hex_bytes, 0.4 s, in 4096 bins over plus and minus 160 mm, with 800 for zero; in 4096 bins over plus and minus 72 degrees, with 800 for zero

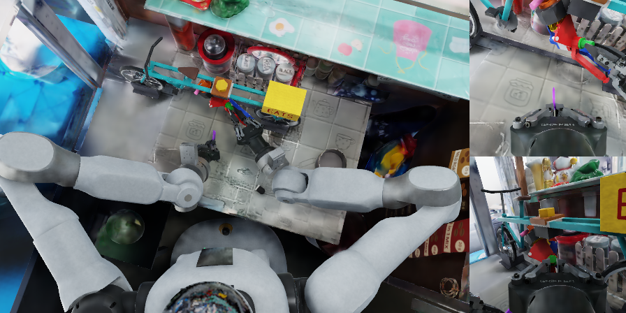R -7 1057 335, -54 19 82, 84 13 52, 12. L -66 1131 253, 20 78 59, 98 -21 -7, 4. Camera 1182, 0 98 18, 100 0 0

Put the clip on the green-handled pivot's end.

800800800800800800FFF95879088664F8AD834FFF
